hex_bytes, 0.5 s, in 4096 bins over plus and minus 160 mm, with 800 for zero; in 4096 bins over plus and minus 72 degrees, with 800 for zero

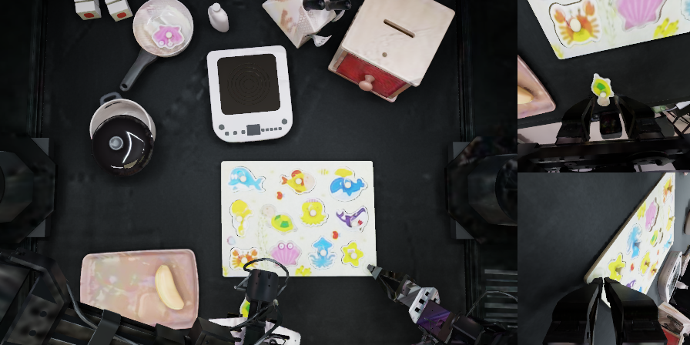R 230 653 -142, -63 67 39, -57 -74 36, 0. L 1 654 -234, 1 100 0, 99 -1 -15, 33. Camera 677, 2 100 7, 100 -2 0

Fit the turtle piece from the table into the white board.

7FB800800800800800FFF7FF806804800800800639
